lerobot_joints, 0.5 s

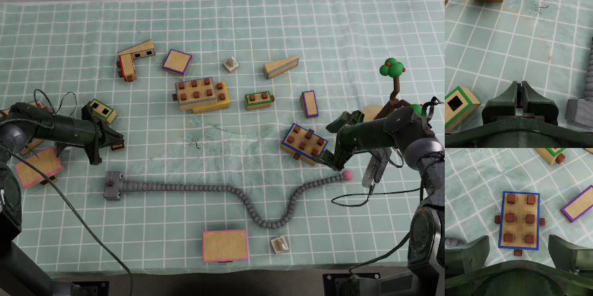R joints -11 95 -53 38 49 84, 327 -259 69, 25 41 -88, 87 -50 2, 78. L joints 11 112 -65 -50 58 -60, 369 230 36, 15 -62 -77, -97 -24 0, 5. Camera 3 -12 856, 38 -1 -93, -3 -100 0
{"right_j1.pos": -10.5, "right_j2.pos": 95.3, "right_j3.pos": -53.1, "right_j4.pos": 37.9, "right_j5.pos": 48.8, "right_j6.pos": 84.2, "right_grip.pos": 78, "left_j1.pos": 11.2, "left_j2.pos": 112.5, "left_j3.pos": -64.8, "left_j4.pos": -50.4, "left_j5.pos": 58.4, "left_j6.pos": -60.1, "left_grip.pos": 5}

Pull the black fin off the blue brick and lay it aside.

{"right_j1.pos": -9.9, "right_j2.pos": 95.0, "right_j3.pos": -53.0, "right_j4.pos": 37.4, "right_j5.pos": 48.6, "right_j6.pos": 84.1, "right_grip.pos": 37, "left_j1.pos": 11.3, "left_j2.pos": 112.8, "left_j3.pos": -64.6, "left_j4.pos": -50.7, "left_j5.pos": 58.2, "left_j6.pos": -59.9, "left_grip.pos": 19}
